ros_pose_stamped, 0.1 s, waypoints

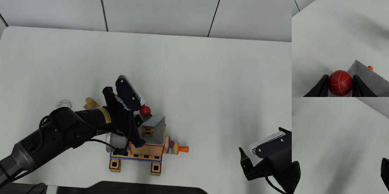R 230 -276 267, 72 16 -68, 46 -84 29, 98. L 280 15 272, 44 -60 -67, -81 -59 -1, 28. Camera 28 -14 943, 40 4 -92, 9 -100 0
right_pose: {position: {x: 0.2297, y: -0.2761, z: 0.2667}, orientation: {x: 0.872, y: 0.280, z: 0.399, w: 0.037}}
right_gripper: {position: 0.0983}
left_pose: {position: {x: 0.2801, y: 0.0153, z: 0.2718}, orientation: {x: 0.813, y: -0.414, z: 0.366, w: 0.182}}
left_gripper: {position: 0.0278}

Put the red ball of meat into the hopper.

right_pose: {position: {x: 0.2299, y: -0.2765, z: 0.2664}, orientation: {x: 0.870, y: 0.281, z: 0.403, w: 0.036}}
right_gripper: {position: 0.0982}
left_pose: {position: {x: 0.2606, y: 0.0085, z: 0.2668}, orientation: {x: 0.808, y: -0.429, z: 0.355, w: 0.190}}
left_gripper: {position: 0.0000}
